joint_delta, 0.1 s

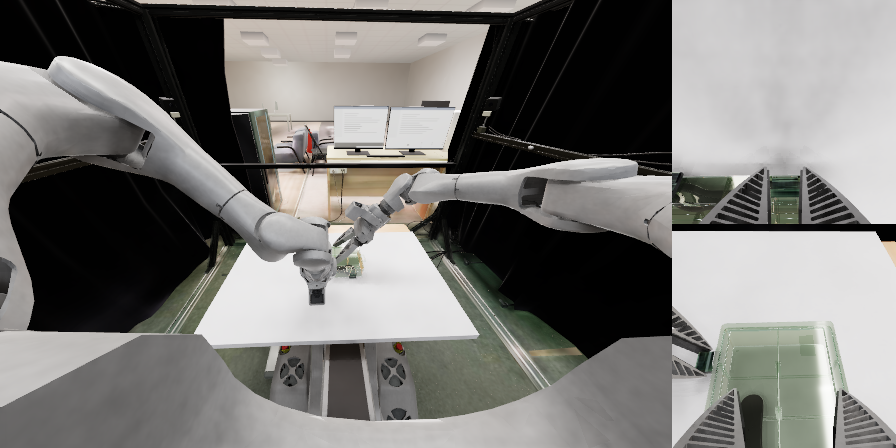R joints -2 -38 -100 -77 49 -15 52, 306 24 66, -2 65 -76, 100 3 1, 81. L joints -24 30 139 -138 34 34 -62, 200 80 36, 50 3 -86, -5 100 0, 25. Base. Camera -238 27 548, 84 0 -55, 0 -100 0

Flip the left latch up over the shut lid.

R498501498502500498499499 L485500500499483494509499 B500500500
